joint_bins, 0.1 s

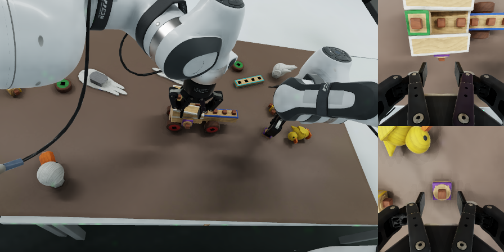R joints -2 -5 2 -147 2 143 122, 447 -398 36, 0 0 -100, -84 54 0, 53. L joints -43 18 -14 -97 5 114 -56, 400 -94 151, -2 0 -100, 1 -100 0, 48. Camera 8 11 714, 52 -15 -84, -2 -99 16

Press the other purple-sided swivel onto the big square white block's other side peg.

128 129 128 128 128 130 128 155 128 128 128 128 128 129 128 138
